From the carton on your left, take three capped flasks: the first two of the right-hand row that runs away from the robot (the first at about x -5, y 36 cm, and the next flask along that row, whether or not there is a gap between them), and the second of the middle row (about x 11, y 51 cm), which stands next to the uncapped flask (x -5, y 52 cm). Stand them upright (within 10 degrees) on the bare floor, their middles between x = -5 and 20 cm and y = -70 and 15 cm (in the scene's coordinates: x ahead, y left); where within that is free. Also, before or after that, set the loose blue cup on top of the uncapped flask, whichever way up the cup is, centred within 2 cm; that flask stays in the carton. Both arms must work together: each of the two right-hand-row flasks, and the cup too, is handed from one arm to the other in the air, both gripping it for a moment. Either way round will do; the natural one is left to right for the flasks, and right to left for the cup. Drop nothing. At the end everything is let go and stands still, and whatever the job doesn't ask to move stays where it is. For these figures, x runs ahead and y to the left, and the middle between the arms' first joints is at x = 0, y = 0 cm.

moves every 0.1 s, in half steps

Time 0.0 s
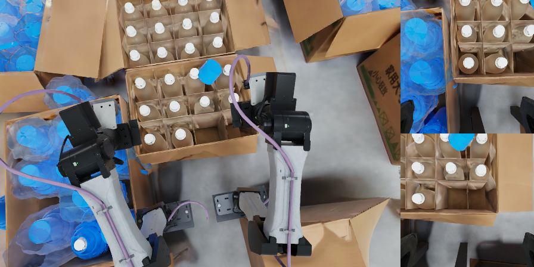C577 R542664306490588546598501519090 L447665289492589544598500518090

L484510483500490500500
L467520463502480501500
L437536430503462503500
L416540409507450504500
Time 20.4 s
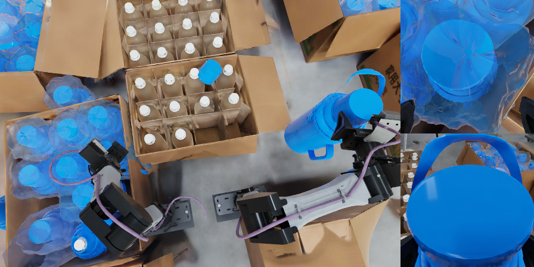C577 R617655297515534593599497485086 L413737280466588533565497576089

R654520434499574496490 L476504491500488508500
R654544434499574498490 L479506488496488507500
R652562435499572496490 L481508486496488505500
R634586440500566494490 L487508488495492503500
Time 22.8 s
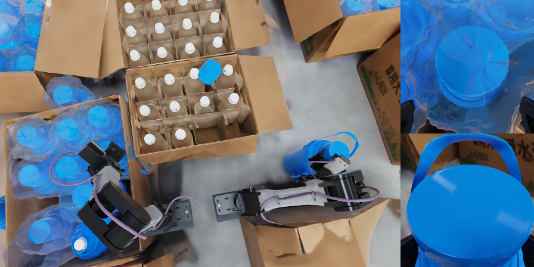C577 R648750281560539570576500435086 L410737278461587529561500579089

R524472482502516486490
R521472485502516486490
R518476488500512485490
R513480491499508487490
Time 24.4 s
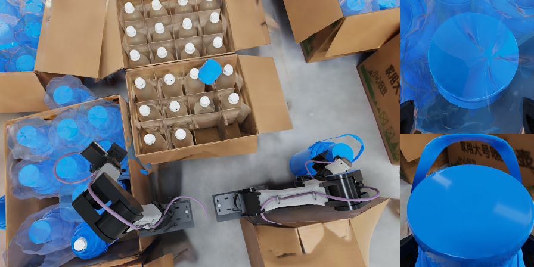C577 R650749279567535565571496430086 L410745278464589527561501579089

R504536501 L477532531505504505500
R505532504 L471518535507504506500
R508524502 L466504540508502509500
R510520503502500494490 L461496543508502509500
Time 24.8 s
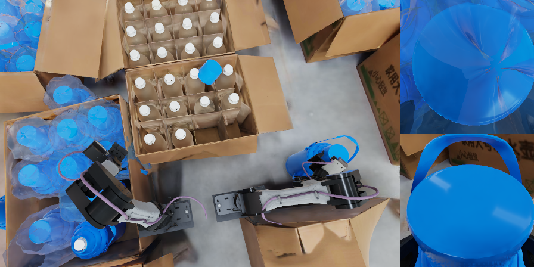C577 R650755279566537565571497430086 L408751280464589527561501579089

R508516502 L464496540507502506500
R508516502 L467500534505502505500
R506512502 L476498524505502505500
R508510502 L483494516503502505500
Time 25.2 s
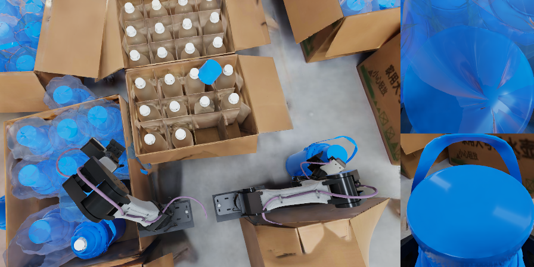C577 R650757279567536565571496430086 L405752283464589528561500579089

R508504502 L486490513
R508504502 L486490513
R506504502 L486490513
R506504502 L486490513
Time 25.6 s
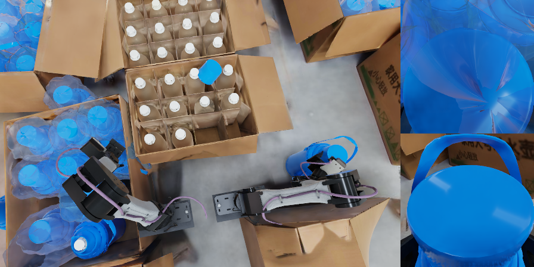C577 R650757279567536565571497429086 L405752284464589529561500579089

R506504500 L489492509
R506504500 L492494506
R504504499
R502504501
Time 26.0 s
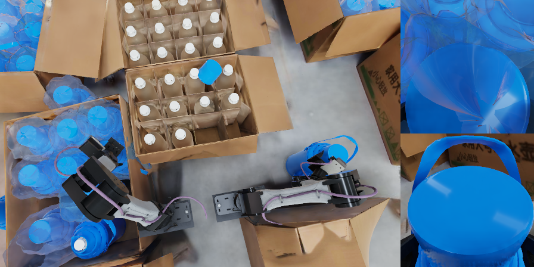C577 R651757280567534566571497430086 L403751285462588530562500578089

R501504498
R501504496
R501506496
R501504498
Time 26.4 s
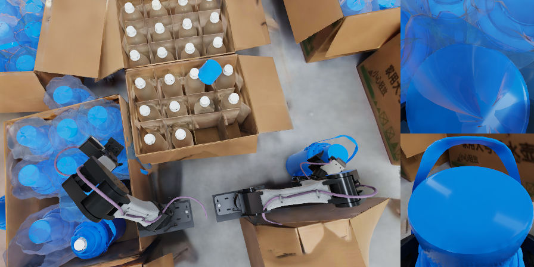C577 R651757280567534566571496430086 L403751285462588530562500578089

R501504498
R501504498
R499504498
R499504498498500501514 L501502498500500500460
R499504498498500501505 L501502498500500500460
